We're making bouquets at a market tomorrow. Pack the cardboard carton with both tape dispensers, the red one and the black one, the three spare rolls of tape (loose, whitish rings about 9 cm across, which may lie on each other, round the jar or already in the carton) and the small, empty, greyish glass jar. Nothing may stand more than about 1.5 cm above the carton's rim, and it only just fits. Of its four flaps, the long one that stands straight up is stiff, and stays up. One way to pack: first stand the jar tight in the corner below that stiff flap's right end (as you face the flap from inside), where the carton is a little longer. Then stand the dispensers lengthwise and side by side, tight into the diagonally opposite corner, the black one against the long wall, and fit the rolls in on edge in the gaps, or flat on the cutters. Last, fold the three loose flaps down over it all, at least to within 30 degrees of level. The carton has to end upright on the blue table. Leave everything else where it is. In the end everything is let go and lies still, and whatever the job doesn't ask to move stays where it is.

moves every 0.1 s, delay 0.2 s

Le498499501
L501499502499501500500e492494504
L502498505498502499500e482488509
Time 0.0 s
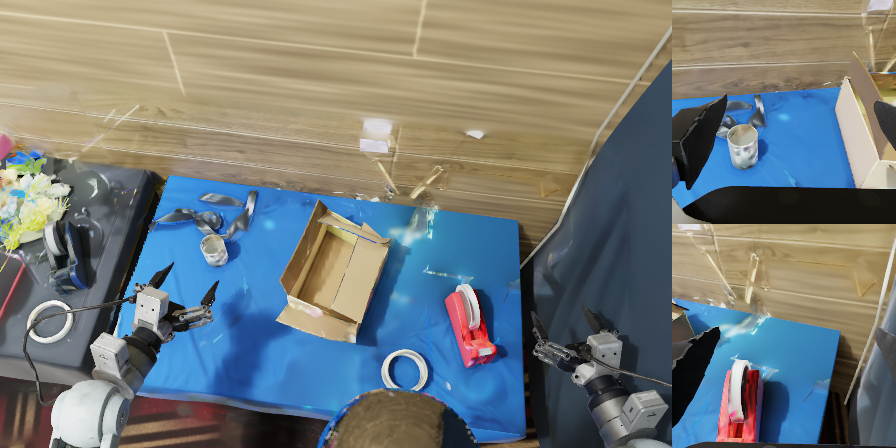C562 R597733337481527594598503519092e596740181 L436735352534528590594497466093e401730196

L502498508498503499500e474481513
L503498510497504499500e469475518
L505497512495505499500e464470524
L508496514494505499500e462464531
L511498517493505499500e462459537
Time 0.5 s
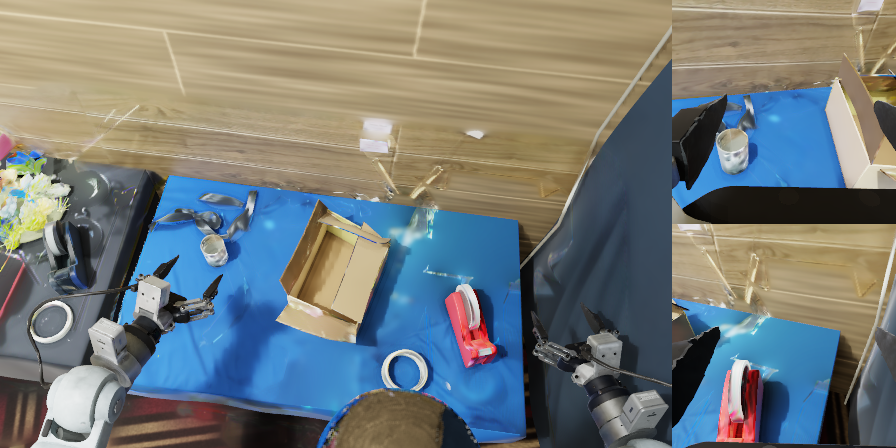C562 R597733337481527594598503519092e596740181 L438733355540531586592493460093e391722202

L515499519492505498500e464455544
L520500520491505498500e468452550
L525502521490505499500e473451556
L531504521489505499500e480451562
L535506519488505499500e488452565
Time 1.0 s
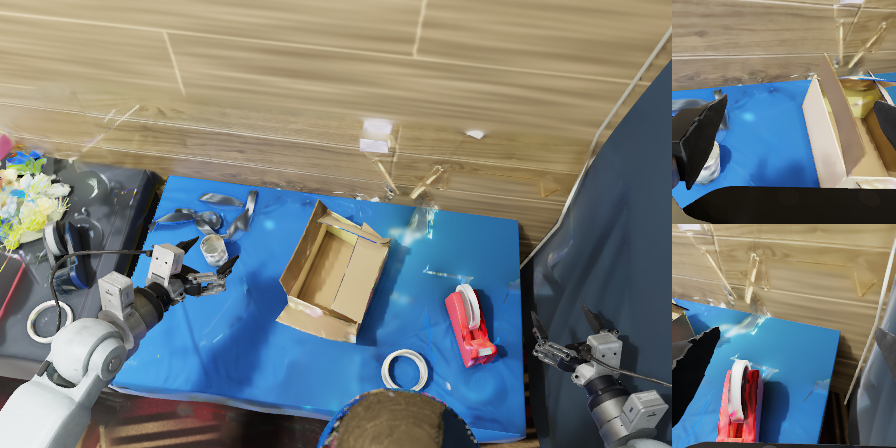C562 R597733337481527594598503519092e596740181 L447732364549541577587482454093e373700224

L540509517487504499500e496454567
L544512515487504500500e504458568
L548515510487504500500e511463567
L548517506487503501500e517467564
L547519502487503501500e522472559
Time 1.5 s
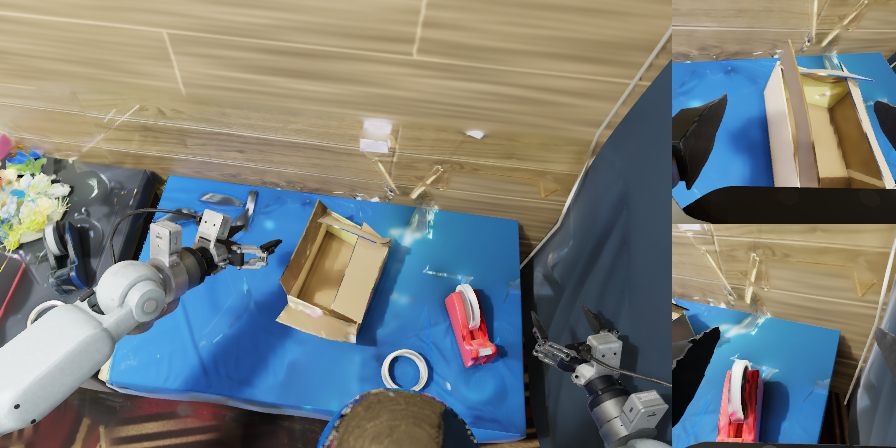C562 R597733337481527594598503519092e596740181 L468736372556555562582469453093e369678257

L546518498488503501500e525477554
L541518496489502502500e525482547
L537516494491502502500e524487540
L531513494492501501500e521491531
L522510495494501501500e516494522
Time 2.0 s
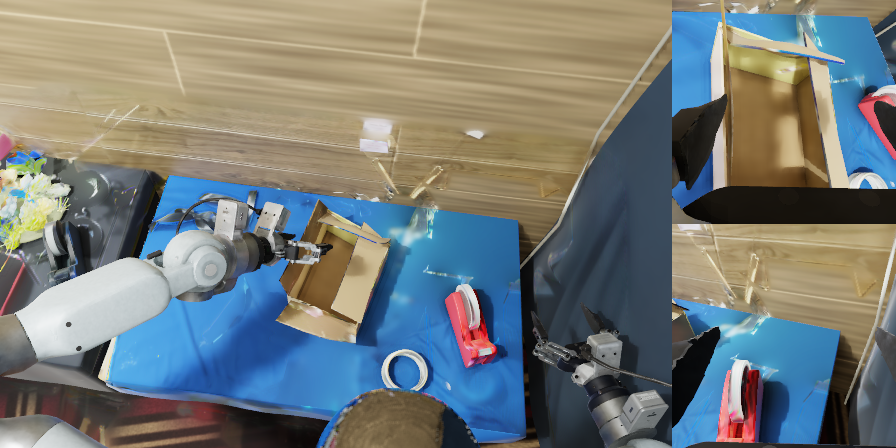C562 R597733337481527594598503519092e596740181 L491745372558568545581460457093e379665284

L513506498e510496513
L504503500e504499505
hold
hold
hold
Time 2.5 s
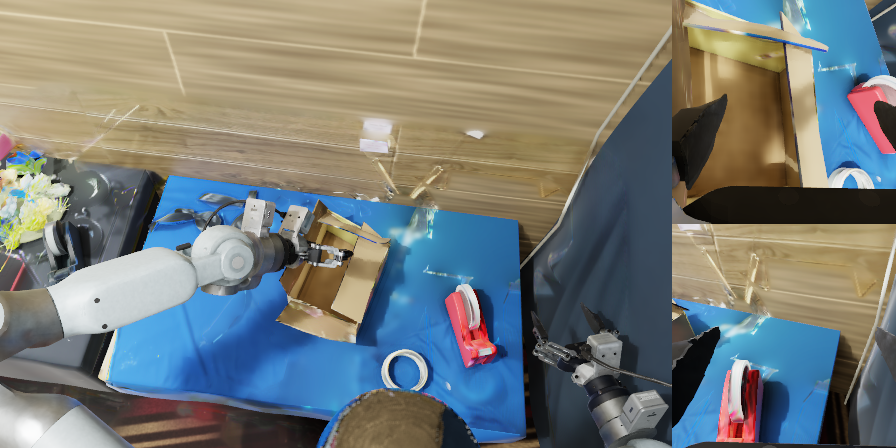C562 R597733337481527594598503519092e596740181 L500749370558571540580458458093e385662293

hold
L500513501499499500460
L502525502499499500460
L504527502500500500460
L506520503500500500460
L507515505500500500460
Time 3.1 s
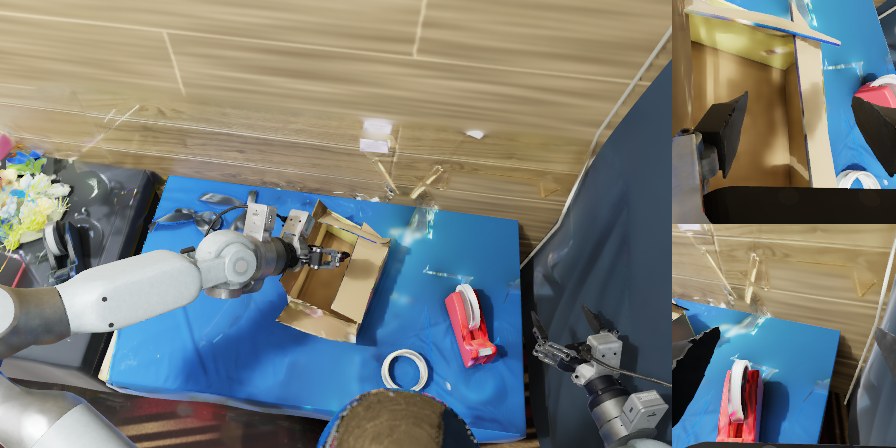C562 R597733337481527594598503519092e596740181 L500755371558571540581457459062e386664295

L509513505500501500460
L509512506500501500470
L509511506500500500484
L509510507
L510510507
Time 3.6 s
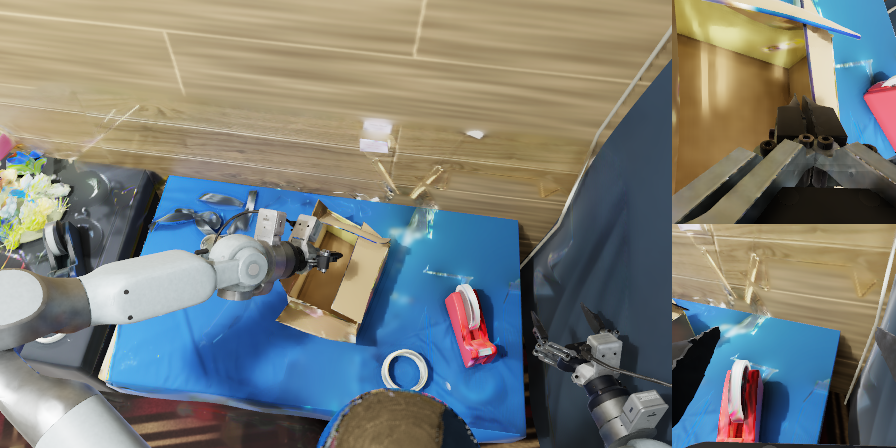C562 R597733337481527594598503519092e596740181 L504763373558571539581457459000e391666302

L512509505
L514509503
L522498495
L529489489
L524487490
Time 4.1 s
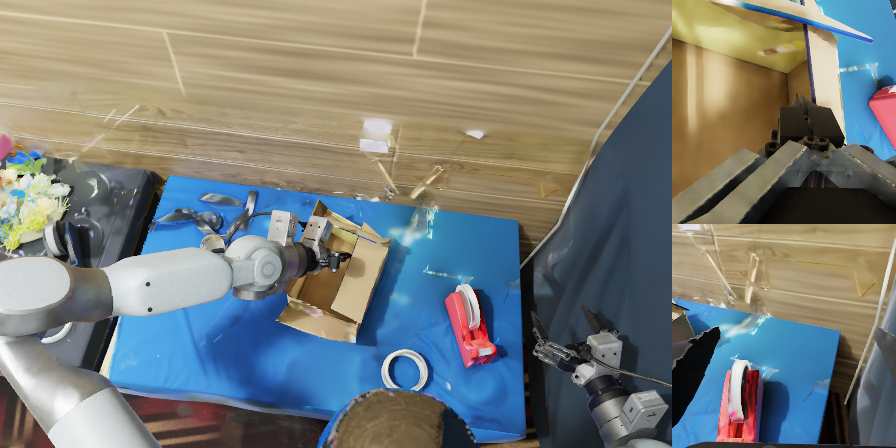C562 R597733337481527594598503519092e596740181 L509767375557572540581457460000e396668307

L524489487
L526489485
L535485479
L532496479
L531507479
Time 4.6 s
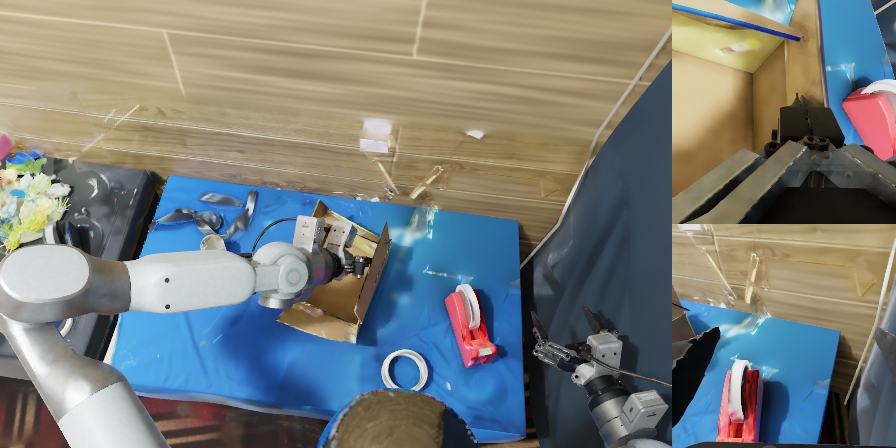C562 R597733337481527594598503519092e596740181 L521762370557572540581458460000e402667312

L525512480
L519515487
L515518493
L507503495
L499485496
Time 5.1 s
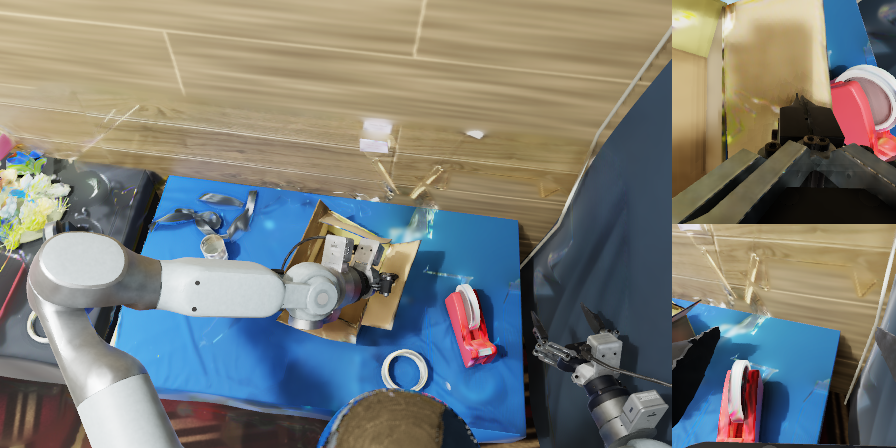C562 R597733337481527594598503519092e596740181 L534766362558571540581457459000e410668317

L496469497
L496465495
L497469495
L498474496
L499486497
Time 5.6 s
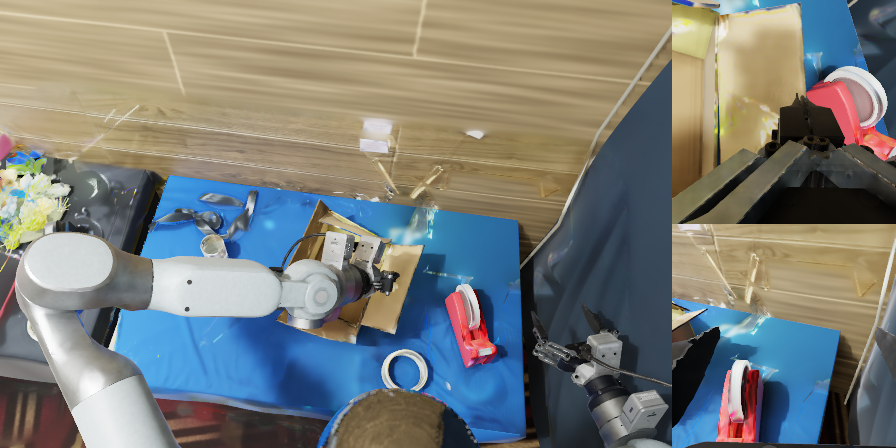C562 R597733337481527594598503519092e596740181 L533758361558572540581457460000e408665316

L501494499
L501499498
hold
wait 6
L496500504501505503500
L491500507503510505500
